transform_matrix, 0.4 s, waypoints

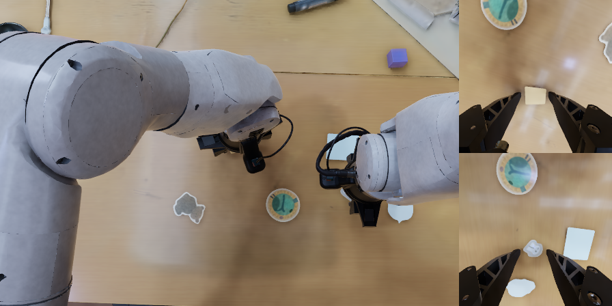R 273 -229 27, 0 0 -100, 100 1 0, 48. L 366 -15 15, -1 2 -100, -33 94 3, 50. Camera 149 0 858, 23 0 -97, 0 -100 0
right matrix: -0.007 1.000 -0.003 0.273 1.000 0.007 -0.001 -0.229 -0.001 -0.003 -1.000 0.027; gripper: 0.048
left matrix: -0.944 -0.331 -0.012 0.366 -0.331 0.943 0.024 -0.015 0.004 0.026 -1.000 0.015; gripper: 0.050

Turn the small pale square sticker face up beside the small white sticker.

right matrix: -0.007 1.000 -0.002 0.273 1.000 0.007 -0.001 -0.229 -0.001 -0.002 -1.000 0.036; gripper: 0.049
left matrix: -0.944 -0.329 -0.010 0.366 -0.329 0.944 0.025 -0.015 0.002 0.027 -1.000 0.012; gripper: 0.051
